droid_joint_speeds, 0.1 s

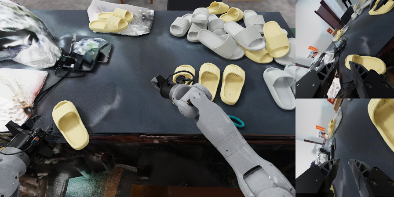R joints -62 -59 67 -88 115 10 -42, 635 -180 110, 83 25 -49, -36 -42 -83, 30. L joints 87 -53 -96 -119 19 26 -48, 517 238 200, 86 -31 -41, -52 -50 -69, 30. Camera 107 11 771, 57 -17 -81, -29 -96 0

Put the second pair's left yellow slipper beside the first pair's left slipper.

[0.02, -0.15, -0.15, -0.13, -0.13, -0.02, -0.15, 0.62, 0.01, 0.04, -0.09, 0.02, -0.05, -0.04, -0.05, 0.62]
